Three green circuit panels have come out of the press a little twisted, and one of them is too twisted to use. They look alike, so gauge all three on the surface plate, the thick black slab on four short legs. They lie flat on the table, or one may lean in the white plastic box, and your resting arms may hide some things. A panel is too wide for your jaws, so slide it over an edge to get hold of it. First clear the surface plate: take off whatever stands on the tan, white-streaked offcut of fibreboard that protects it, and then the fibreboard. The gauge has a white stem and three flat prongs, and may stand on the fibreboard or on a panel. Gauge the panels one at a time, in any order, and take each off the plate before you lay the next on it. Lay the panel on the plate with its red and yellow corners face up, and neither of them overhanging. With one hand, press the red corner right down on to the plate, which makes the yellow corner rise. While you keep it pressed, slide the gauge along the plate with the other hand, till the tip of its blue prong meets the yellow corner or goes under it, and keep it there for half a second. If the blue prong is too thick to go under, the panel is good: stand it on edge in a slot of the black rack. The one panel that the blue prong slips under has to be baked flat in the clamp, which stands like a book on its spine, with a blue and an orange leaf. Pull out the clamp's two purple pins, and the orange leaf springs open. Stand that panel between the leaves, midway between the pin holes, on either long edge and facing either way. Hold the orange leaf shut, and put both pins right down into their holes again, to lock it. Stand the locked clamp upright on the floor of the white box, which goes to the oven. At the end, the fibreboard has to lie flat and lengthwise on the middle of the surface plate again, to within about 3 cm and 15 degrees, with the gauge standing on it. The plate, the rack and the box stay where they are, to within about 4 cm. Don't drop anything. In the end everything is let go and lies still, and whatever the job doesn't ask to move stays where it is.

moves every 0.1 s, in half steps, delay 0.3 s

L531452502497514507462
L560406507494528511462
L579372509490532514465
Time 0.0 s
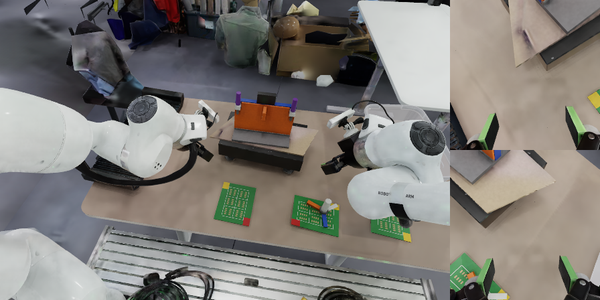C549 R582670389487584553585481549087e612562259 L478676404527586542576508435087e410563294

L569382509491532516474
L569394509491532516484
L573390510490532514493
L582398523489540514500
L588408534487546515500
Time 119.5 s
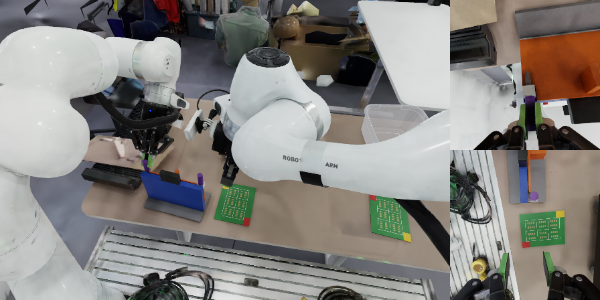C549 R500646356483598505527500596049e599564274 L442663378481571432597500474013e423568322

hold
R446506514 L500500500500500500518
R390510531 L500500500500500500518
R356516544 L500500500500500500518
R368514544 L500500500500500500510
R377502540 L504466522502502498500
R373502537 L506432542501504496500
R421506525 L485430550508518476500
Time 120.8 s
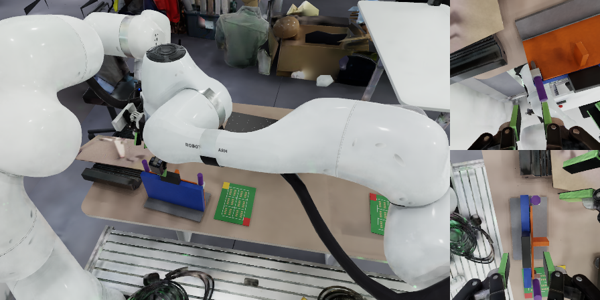C549 R459651368483598505528500596049e570585298 L438652388487579440589482457032e420567320

R500496502 L452486525519538452500
R502494500 L452486525519538450500
L452486524517538450500
L452488527517536450500
L455484529519536450500
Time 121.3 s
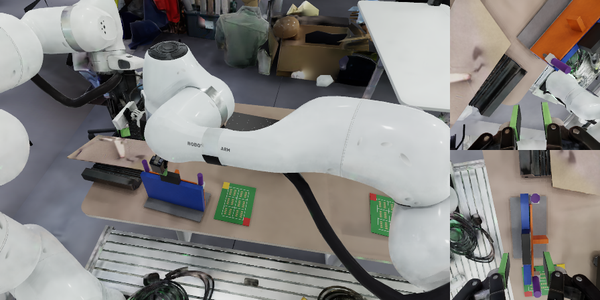C549 R459650367483598505528500596049e571584298 L424647395508590456552459425032e407564310

L452482527517538452500
L458482524528538464500
L466480523537536472500
L479476508551528488500
L481482497559520501500
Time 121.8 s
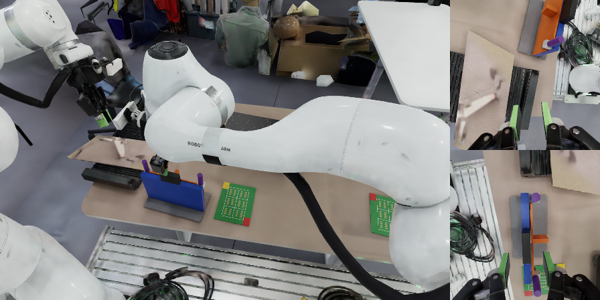C549 R459650367483598505527500596049e571584298 L412643402535587465503462408032e402565307

L497484494565516510500
L496490491563514512500
L495490495562512515500
L497488494564510514500e477554368
L497486493564510514500e486562374
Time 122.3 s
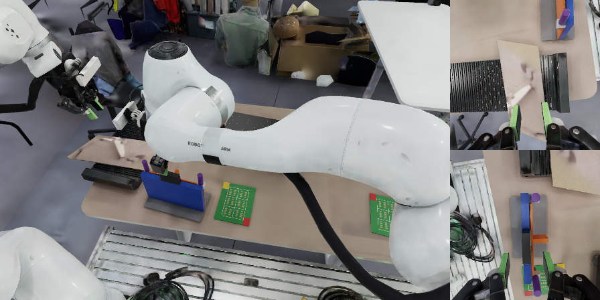C549 R460650367483598505527500596049e571584298 L407637405533594503479511403032e388569283

L497488493564510514500
L501496496536506507500
L502504498508502500500
L499500506
L503496506
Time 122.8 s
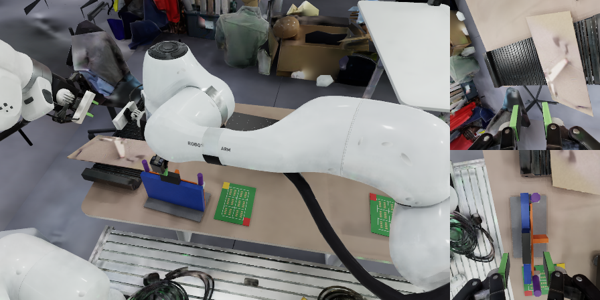C549 R460650367483598505527500596049e571584298 L406632404525583551466556425032e382582253

hold
hold
hold
hold
R498528500
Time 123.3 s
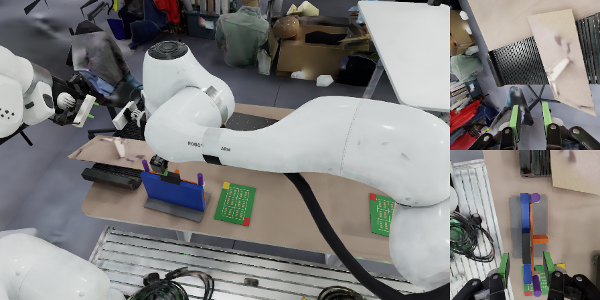C549 R459650367483598505527500596049e571584298 L406632404525582551465557425032e381583252

R496556503
R497564505
R497548505
R500530500
R502532498
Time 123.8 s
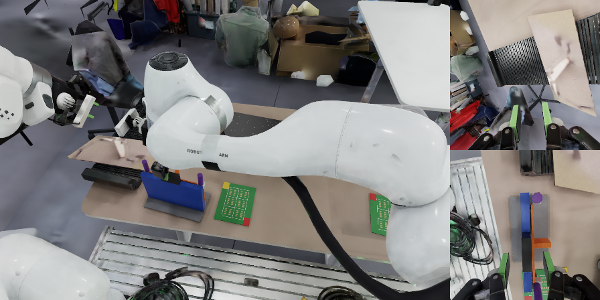C549 R459658368483598505527500596049e570585299 L406633404525582551465557426032e381583251

R502522500
R500506502
R500494502500502500460
R502498500500502498460
R502500498500500498460
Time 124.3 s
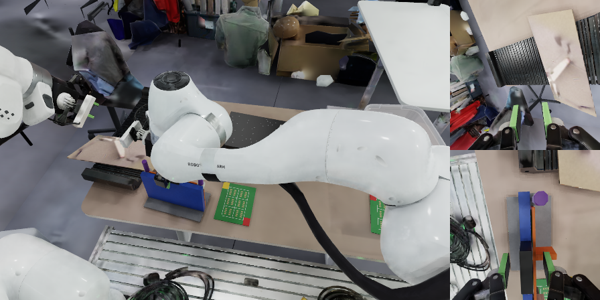C549 R459666368483598505527500596049e570586300 L406633404525582551465557426032e381583251

R502500498500500500464
R500500500500500500473
R502500500500500500483
R502500500500500500483
R502500500500500500483
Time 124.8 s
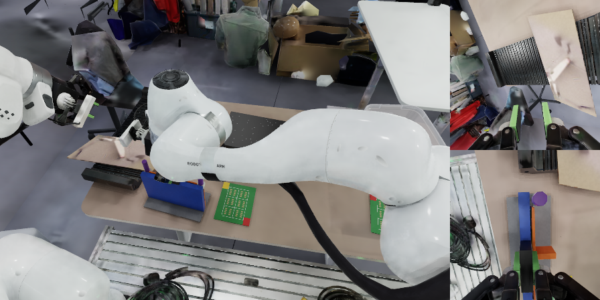C549 R459665368483598505528500596017e570586299 L406633404525582551465557426032e381583251

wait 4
R502470500
R502440500
R498412500
R490402502
R491446498
R492482500
R492498502
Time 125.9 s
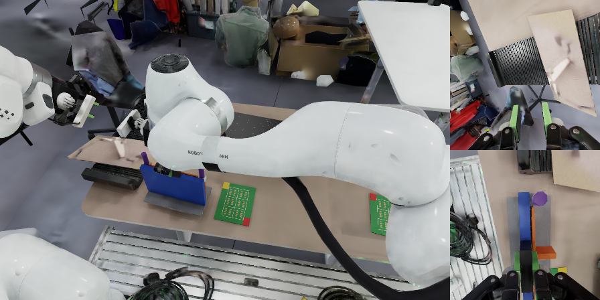C549 R460655368484599505528500596016e571585299 L406632404525582551465557426032e381583251

R490490502
R492482502
R494482501
R496490501
hold
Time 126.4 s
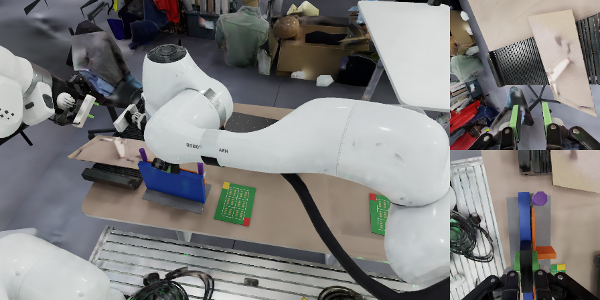C549 R459652368484599505528500596016e570585298 L406632404525582551465557426032e381583251

hold
hold
hold
hold
hold
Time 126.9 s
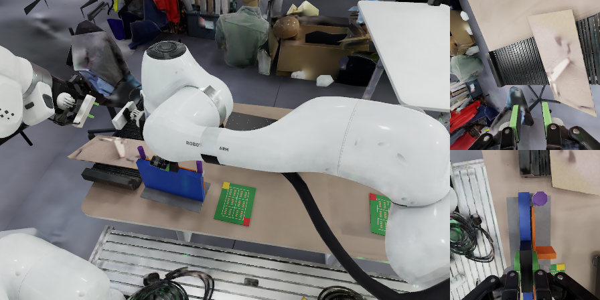C549 R459651368483598505528500596016e570585298 L406632404525582551465557426032e381583251

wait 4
R549484511500506500490 L548520495499508506530
R598470524500512500490 L595538488496516513530
R636458531500514500490 L624550486495518517527
R629460526500512500490 L612546491497516517518
R610468522498512500490 L608544490497518515510
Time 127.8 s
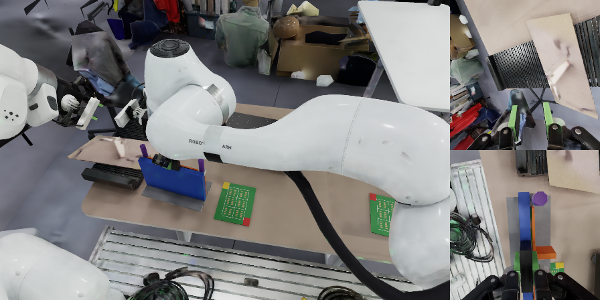C549 R464649370483598506531500595016e573583297 L412635403525583549460555427039e381583253

R610470524498512500490 L612546487497520515500
R619464528500512502490 L612546489495524515500
R621462526500512502490 L612546491495526517500
R618466522498512500490 L612544491493532518500
R617470524498514500490 L612544489491534518500
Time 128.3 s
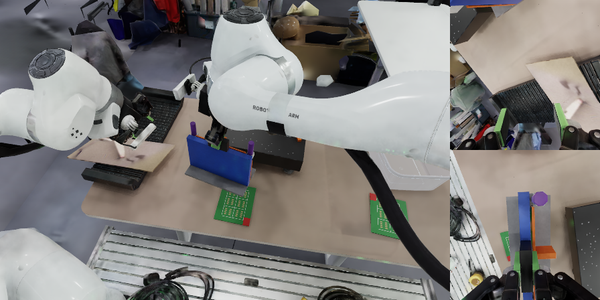C549 R496638378485599508542500591016e591570288 L443647399521589541439545435062e384575264

R617472528498516500490 L612544489491540518500
R619472526500516502490 L612544489489544518500
R619478524500518502490 L612544489488548521500
R619480526500520502490 L612542491488550521500
R619484528498520500490 L612542491486552521500
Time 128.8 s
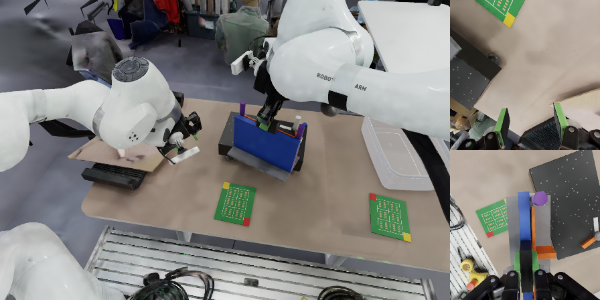C549 R528629386486599510555499584016e602565279 L473659395517594529414528458062e394566284

R619486528498522500490 L608544490486554521500
R619490528500524502490 L608546491486552521500
R621492528500526502490 L608548491488552521500
R621498528500528500490 L570568495490532514500
R620500530500528500490 L531584500495514505500
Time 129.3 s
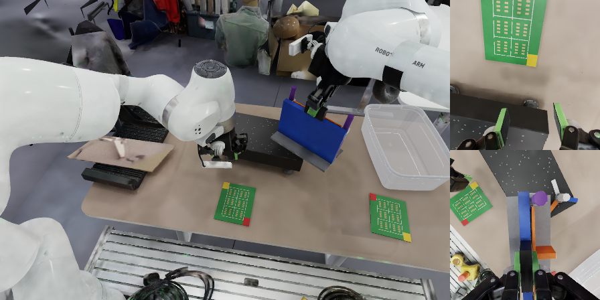C549 R560625394488599512570500571016e609563274 L502671391507599511400507503062e416564305

R620504530500530500490 L498556502
R620506530500532500490 L500516502
R620510532500532500490 L502490500
R618512532500532500490
R618512532500534502490 L498504498
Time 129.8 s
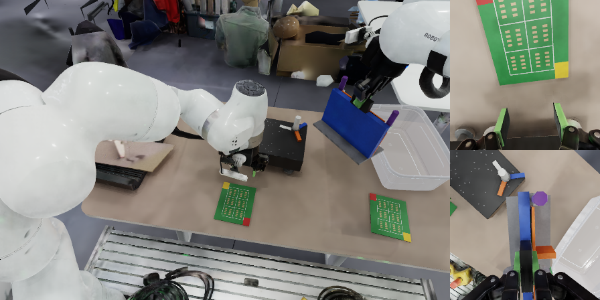C549 R592625402492599515587500549016e613563273 L515687390501600505403500524062e434569315

R620512532500534500490
R618510532500534500490
R619510534500534500490
R618510532500534500490
R618510532500534502490
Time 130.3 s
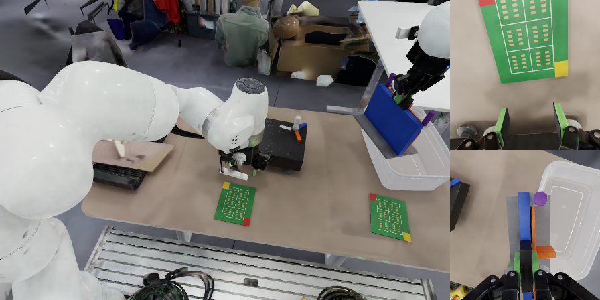C549 R625628410497599517598500519016e616564279 L515686390501600505403500524062e434568314

R567506520500518502490
R518500507
R483494497
R491494496
R507500497
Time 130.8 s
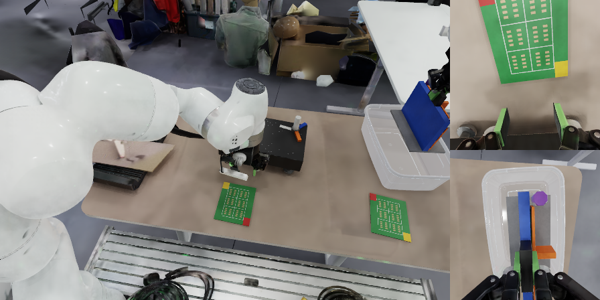C549 R651631417502599517600499495016e618567289 L515686390501600505403500524062e434568315

hold
R494498501
R496498503
hold
hold
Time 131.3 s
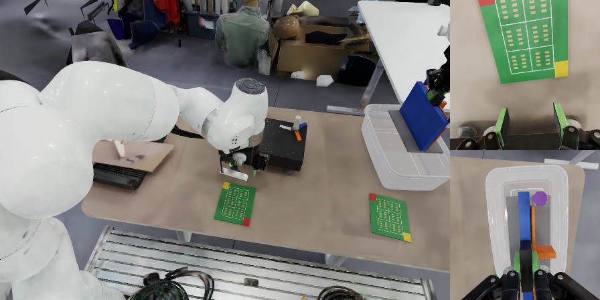C549 R649631416501599517600500495016e618567289 L515686390501600505403500524062e434568315

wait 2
R500552502
R503606506
R503630507
R502606508
R498564502
R498554498
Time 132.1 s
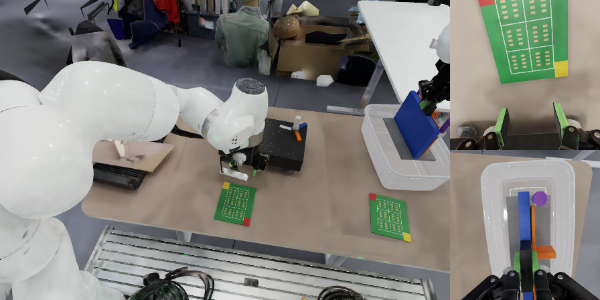C549 R649644417501599516600500495016e618567290 L515686390501600505403500524062e434568315

R502544498
R500528502
R500512500
R500514498
R500514498
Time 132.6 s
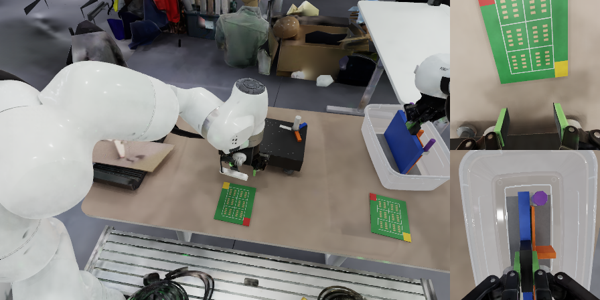C549 R650661417501599517600500495016e618569294 L515686390501600505403500524062e434568315

R500506500
R500500502500498500533
R500500500500498500533
R500500500500498500533
R498514492498500500524
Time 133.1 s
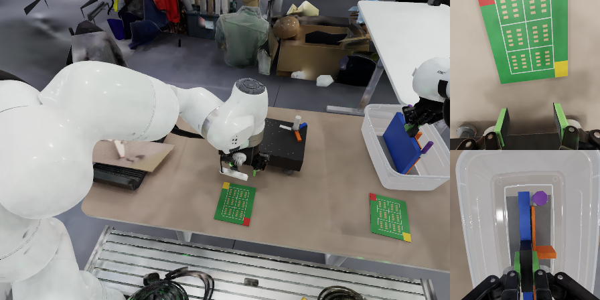C549 R649664417501599517600500495017e618569294 L515686390501600505403500524062e434568315

R500512498500500500515
R500504500500500500506
hold
hold
hold
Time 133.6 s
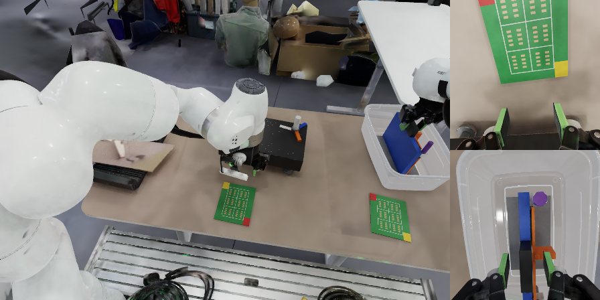C549 R649664417501598518600500496050e618569294 L515686390501600505403500524062e434568315

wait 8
L500532498
L499564496500498500500
L502572498
L504550501
L502514502
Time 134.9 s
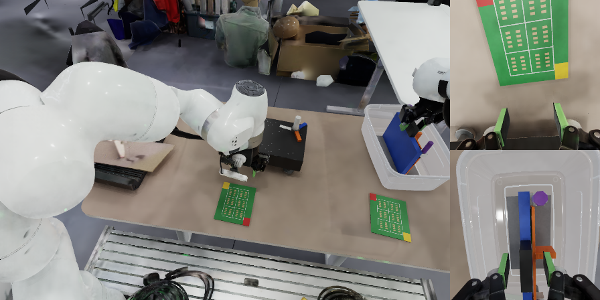C549 R649664417501599517600500496050e618569294 L514687390501600505403500524062e434569315

hold
hold
hold
L502502500
L500504500
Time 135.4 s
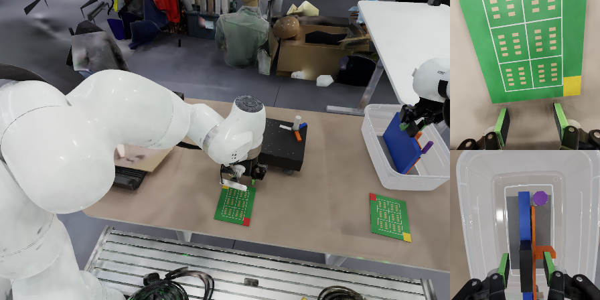C549 R649664417501599517600500496050e618569294 L514698389501600505403499523062e439571318

L500508500
L500510500
L500508500
L500508500
L500510500
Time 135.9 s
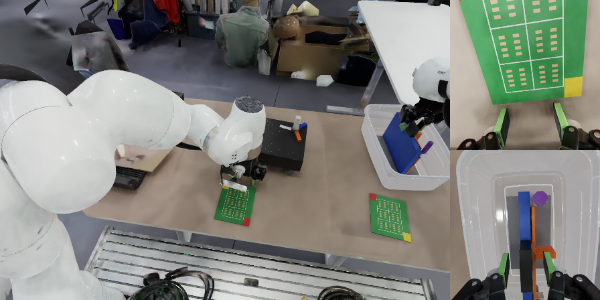C549 R649664417501599517600500496050e618569294 L514699389501600505403500523062e439571318

L500500500
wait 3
L499500494
L498502488
L495502485500498500500
L493502485500494500500
L489502486500490500500
L487502486500490502500
L488502488500490502500
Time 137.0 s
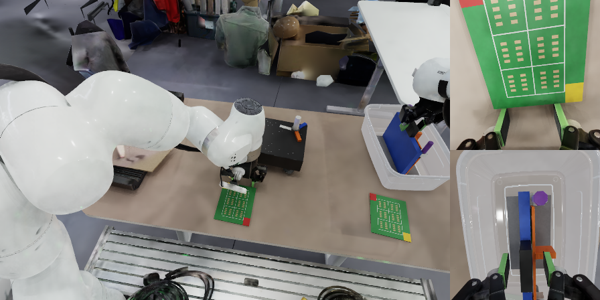C549 R649664417501599517600500496050e618569294 L514699388501600505402500522062e438571317

L488502488500488502500
L488502488500488500500
L487502486500488500500
L488502488502488500500
L489502486502490502500
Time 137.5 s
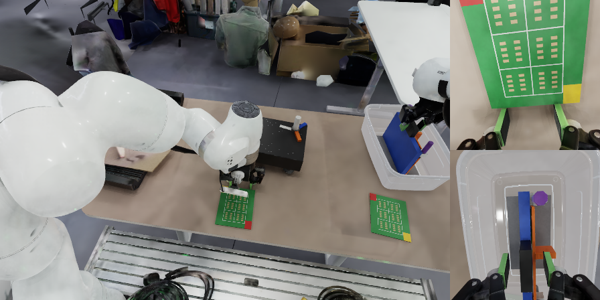C549 R649664417501599517600500496050e618569294 L512699385500600504401500512062e437570316

L489502486500490502500
L489502486500488502500
L488502488500488500500
L489502486500488500500
L489502486500488500500
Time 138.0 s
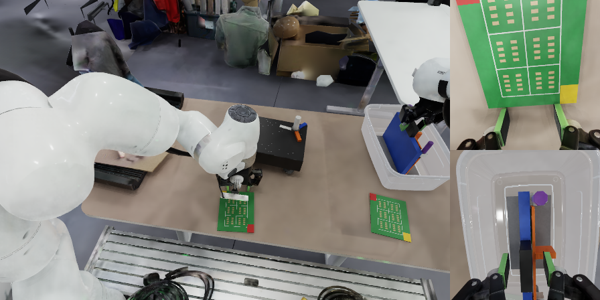C549 R649664417501599517600500496050e618569294 L509699382500600505400500502062e434568314

L491502485500490502500
L491502485500490502500
L491502485500488502500
L489502486500488500500
L489502484500488500500
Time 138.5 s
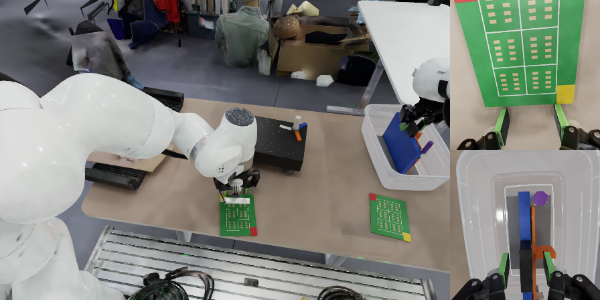C549 R649664417501599517600500496050e618569294 L507699379500600505400500492062e432567313

L491502483500490500500
L493502485500490502500
L493502485500488502500
L493502485500488502500
L493500483500490500500
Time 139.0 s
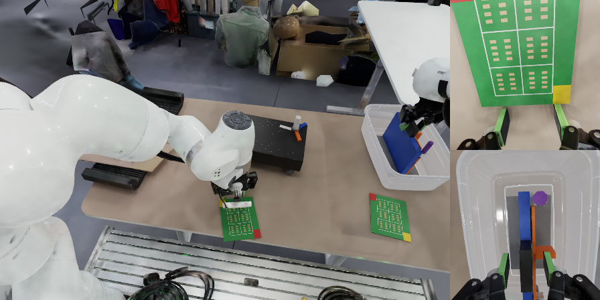C549 R649664417501599517600500496050e618569294 L505699375499600505402500481062e430567311

L493500483500490500500
L493500485500488500500
L495500485502488500500
L495502485502488502500
L495500485500488502500
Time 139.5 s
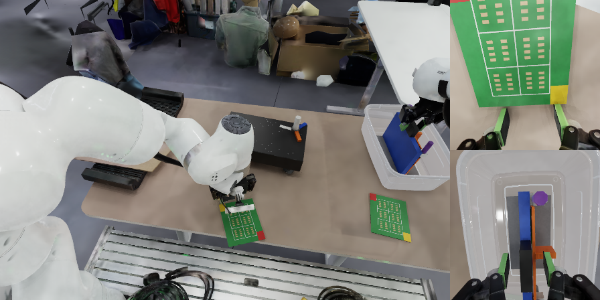C549 R649664417501599517600500496050e618569294 L504699372498600504404500471062e428566310

L496500491
L497500496
L498482498
L498464498
L503434485
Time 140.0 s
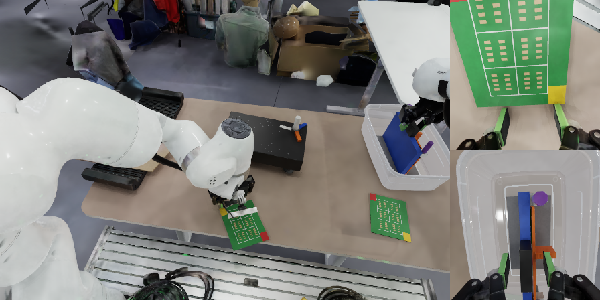C549 R649664417501599517600500496050e618569294 L503699369498600504407499463062e426565308

L511422471
L513418463
L512422465
L504456481
L501488494
